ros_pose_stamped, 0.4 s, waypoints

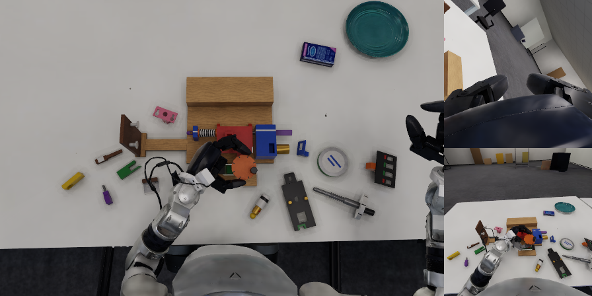R 317 -274 362, 58 82 -4, 46 -28 84, 21, tips -19 65 119, -19 102 118, -53 46 56. L 266 -23 122, -12 -95 -27, 98 -15 9, 54, tips 12 52 125, 16 122 124, 51 52 62. Camera 147 23 832, 22 1 -98, 3 -100 0
right_pose: {position: {x: 0.3169, y: -0.2742, z: 0.3621}, orientation: {x: 0.404, y: 0.598, z: 0.692, w: 0.014}}
right_gripper: {position: 0.0211}
right_thumb: {thumb_x: -0.0194, thumb_y: 0.0654, thumb_z: 0.1187}
right_index: {index_x: -0.0192, index_y: 0.1016, index_z: 0.1183}
right_middle: {middle_x: -0.0526, middle_y: 0.0464, middle_z: 0.0558}
left_pose: {position: {x: 0.2662, y: -0.0234, z: 0.1219}, orientation: {x: 0.622, y: 0.499, z: -0.435, w: 0.417}}
left_gripper: {position: 0.0540}
left_thumb: {thumb_x: 0.0116, thumb_y: 0.0519, thumb_z: 0.1251}
left_index: {index_x: 0.0164, index_y: 0.1218, index_z: 0.1237}
left_middle: {middle_x: 0.0508, middle_y: 0.0521, middle_z: 0.0617}

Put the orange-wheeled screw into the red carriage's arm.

right_pose: {position: {x: 0.3168, y: -0.2740, z: 0.3620}, orientation: {x: 0.404, y: 0.599, z: 0.692, w: 0.014}}
right_gripper: {position: 0.0277}
right_thumb: {thumb_x: -0.0193, thumb_y: 0.0661, thumb_z: 0.1186}
right_index: {index_x: -0.0191, index_y: 0.1014, index_z: 0.1182}
left_pose: {position: {x: 0.2674, y: -0.0233, z: 0.1140}, orientation: {x: 0.623, y: 0.501, z: -0.434, w: 0.415}}
left_gripper: {position: 0.0391}
left_index: {index_x: 0.0164, index_y: 0.1220, index_z: 0.1237}
